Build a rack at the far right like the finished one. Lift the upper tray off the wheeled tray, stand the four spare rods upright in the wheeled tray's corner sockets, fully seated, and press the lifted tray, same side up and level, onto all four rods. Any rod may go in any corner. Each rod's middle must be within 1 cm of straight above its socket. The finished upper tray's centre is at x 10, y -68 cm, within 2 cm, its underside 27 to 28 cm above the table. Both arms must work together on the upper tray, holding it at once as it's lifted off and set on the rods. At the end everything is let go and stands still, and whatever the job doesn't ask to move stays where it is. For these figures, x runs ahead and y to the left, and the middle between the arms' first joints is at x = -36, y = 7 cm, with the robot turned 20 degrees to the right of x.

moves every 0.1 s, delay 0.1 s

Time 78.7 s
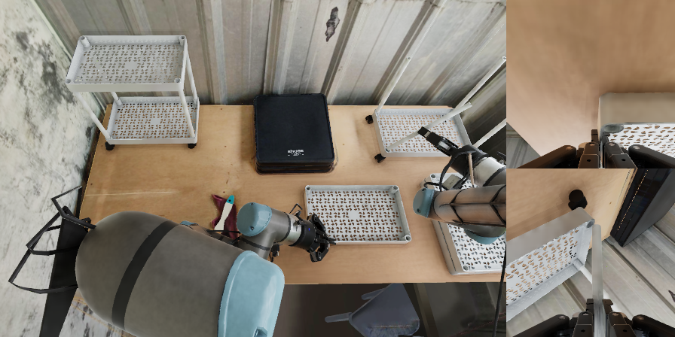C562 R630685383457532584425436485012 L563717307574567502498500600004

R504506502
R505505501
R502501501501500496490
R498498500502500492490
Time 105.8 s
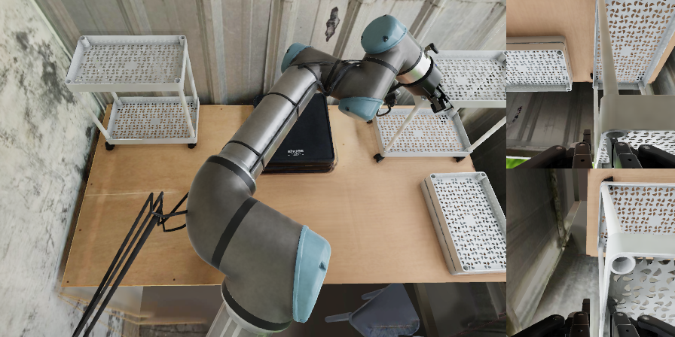C562 R682651402503582556400505497020 L627649378578563501497501600021

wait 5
R500498500 L500498500
R500497500 L500496500
R500493500 L500492500
R499490500 L500487500
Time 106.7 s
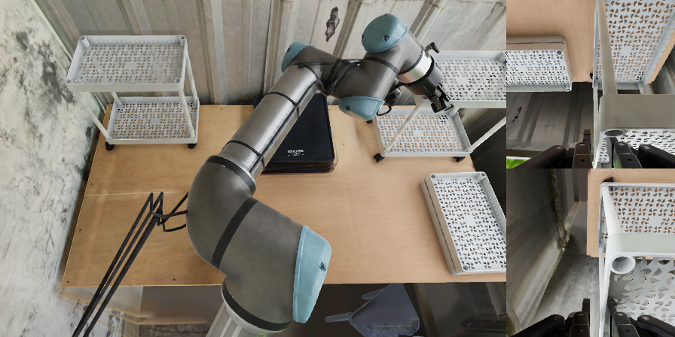C562 R682651402503583556400505498020 L627648378577563501497501600021

R499486500 L500480500
R500482501 L500474500
R500475500 L490469501
R500469500 L481466503
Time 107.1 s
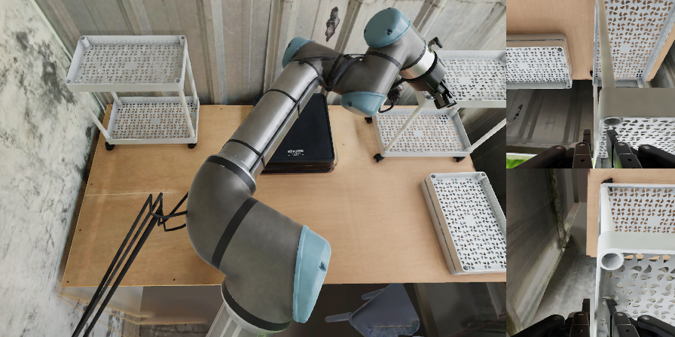C562 R682649402503583556400505498020 L627644378577563501497501600021

R499461496 L459469506
R499454491 L441473510
R499447484 L427480511
R499442478 L419484513
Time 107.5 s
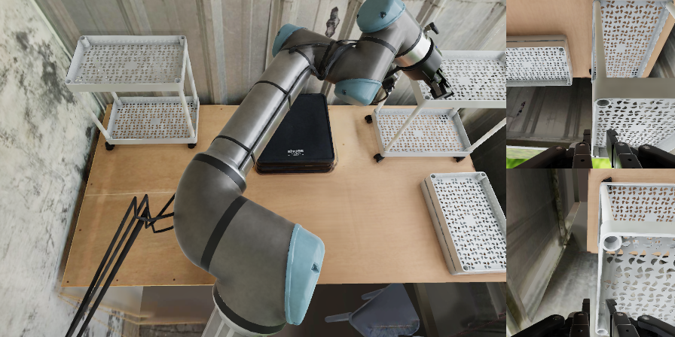C562 R682642401503583556400505498020 L619637380577563501497501600021

R500447478 L428488511
R500454479 L440491509
R500467485 L459494506
R499478490 L475496503
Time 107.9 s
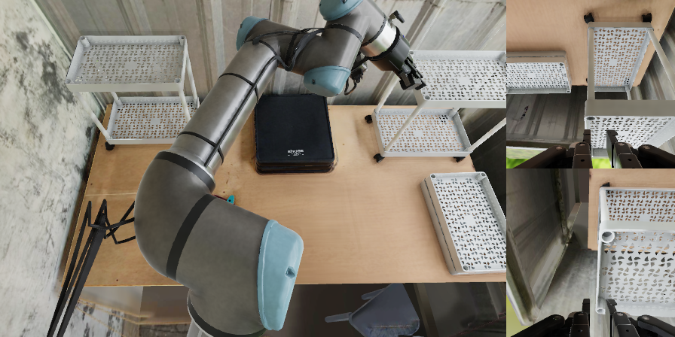C562 R683630397503583556400505498020 L602634382577563501497501600021

R499486495 L486498501
R499491497 L493499500
R499493499 L496499500
R500494499
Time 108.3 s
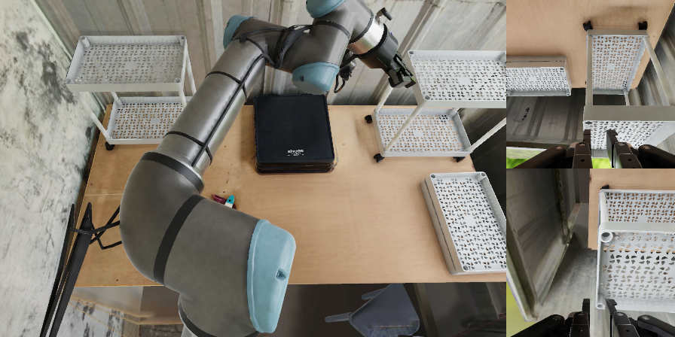C562 R683627395503583556400505498020 L597633383578563501497501600021

R500495500
R500496500 L502500500
R500498500 L503500500
L503500500
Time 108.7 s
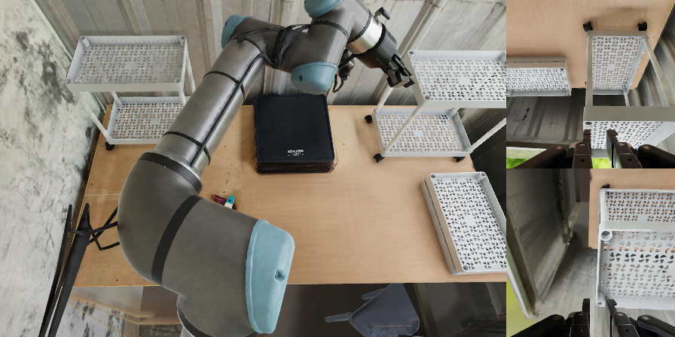C562 R683626395503583556400505498020 L596633383578563501497501600021

L502500500
L502502500
L501502501
hold
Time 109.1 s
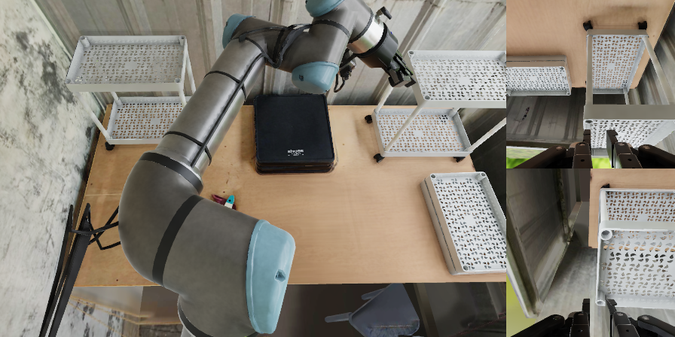C562 R682626395503583556400505498020 L597633383578563501497501600021

hold
hold
hold
hold
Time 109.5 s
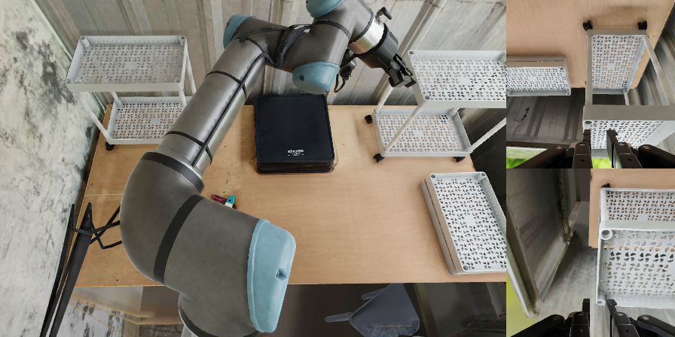C562 R683626395503582556400505498020 L597633383578563501497501600021

hold
hold
hold
hold
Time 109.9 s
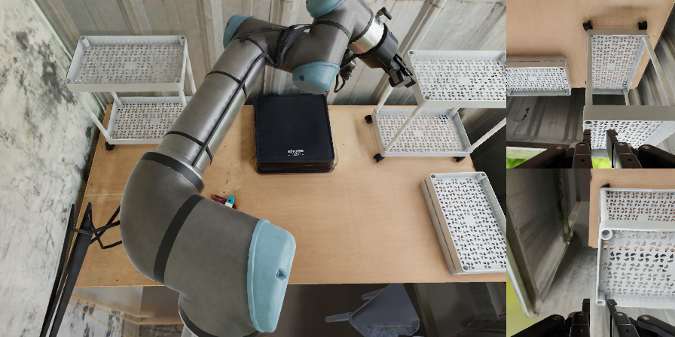C562 R683626395503582556400505498020 L597633383577563501497501600021

hold
hold
hold
hold
